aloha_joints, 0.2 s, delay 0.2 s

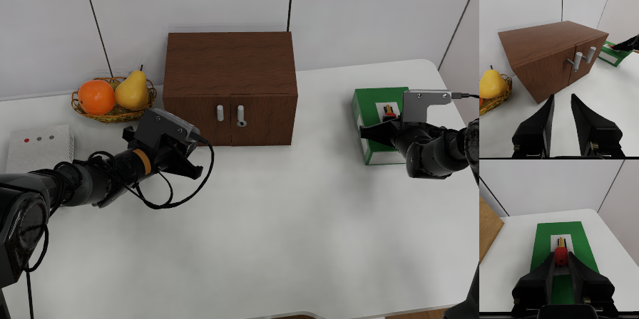R joints -9 115 -46 4 -31 -3, 466 -366 69, 82 -13 -56, -15 -99 0, 23. L joints -19 113 -54 39 -29 -24, 435 60 124, 64 -59 -49, -67 -74 1, 28. Camera -125 36 869, 56 -8 -83, -14 -99 0
[-0.325, 1.980, -0.949, 0.677, -0.504, -0.415, 0.28, -0.150, 2.003, -0.810, 0.074, -0.549, -0.045, 0.23]

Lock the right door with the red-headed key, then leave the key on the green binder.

[-0.325, 1.980, -0.949, 0.677, -0.504, -0.415, 0.28, -0.157, 2.006, -0.812, 0.076, -0.550, -0.043, 0.00]
